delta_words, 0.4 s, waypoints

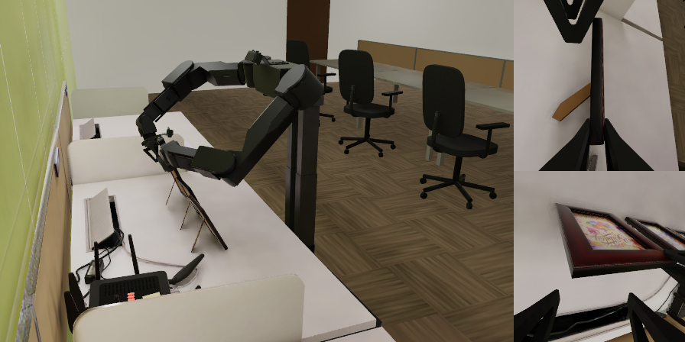R -424 633 1896, 36 88 -30, 45 -44 -77, 67. L -342 643 1809, -8 67 74, 83 -37 42, 14. Base. Camera 839, 0 34 94, 100 0 0

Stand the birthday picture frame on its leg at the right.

R left 3 up 3 tipaway 0 open 1 L left 1 down 8 away 1 tipaway 1 close 14 B500500500
